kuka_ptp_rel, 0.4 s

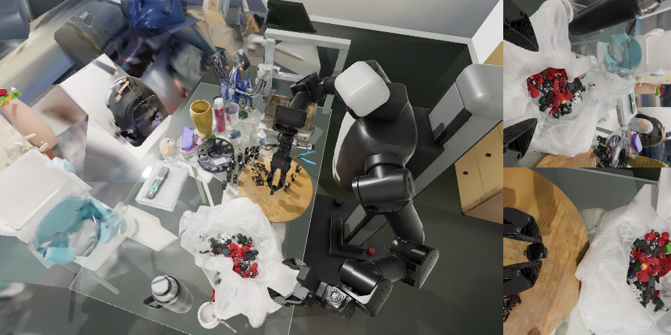R joints -49 -35 67 -126 -58 74 -2, 310 39 104, 11 49 -86, 98 -22 0, 25. L joints 33 8 61 -140 1 45 -77, 263 446 222, 75 -31 -59, -38 -92 0, 92. Camera 302 651 1172, 10 -55 -83, -98 -19 0

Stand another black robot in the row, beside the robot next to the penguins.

R: PTP_REL {A1 4.13, A2 -0.17, A3 0.32, A4 -2.65, A5 -7.07, A6 0.21, A7 -12.64}
R: GRIP(10.8)
